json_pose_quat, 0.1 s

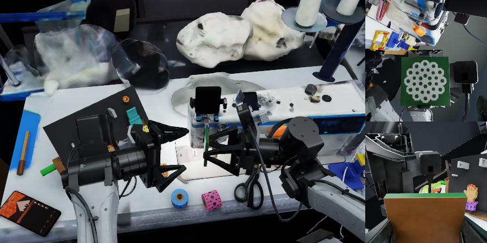R 224 8 261, 20 98 1, 87 -17 -47, 59. L 218 73 272, 28 -92 -27, 45 -12 88, 89. Camera -95 109 820, 58 -7 -81, -13 -99 0
{"right": {"position": [0.224, 0.008, 0.261], "rotation": [0.571, -0.634, -0.302, -0.425], "gripper": 0.059}, "left": {"position": [0.218, 0.073, 0.272], "rotation": [0.603, 0.748, 0.274, -0.037], "gripper": 0.089}}

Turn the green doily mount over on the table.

{"right": {"position": [0.225, 0.011, 0.257], "rotation": [0.568, -0.641, -0.296, -0.422], "gripper": 0.046}, "left": {"position": [0.236, 0.088, 0.281], "rotation": [0.599, 0.759, 0.256, -0.003], "gripper": 0.090}}
